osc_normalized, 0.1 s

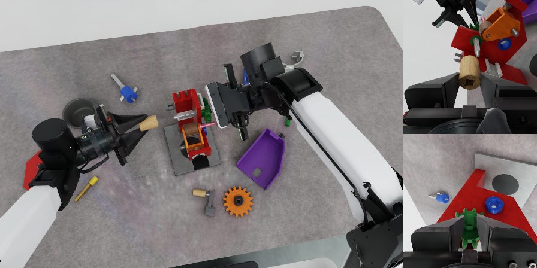R 456 -81 186, 31 54 -78, -90 -8 -42, 18. L 435 88 203, 38 -91 -16, -44 -2 -90, 27. Camera 162 1 748, 38 -6 -92, -16 -99 0

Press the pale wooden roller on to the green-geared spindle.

[0.000, 0.000, 0.000, 0.000, 0.000, 0.000, 1.00, 0.011, -0.016, -0.024, -0.007, -0.027, -0.014, 1.00]
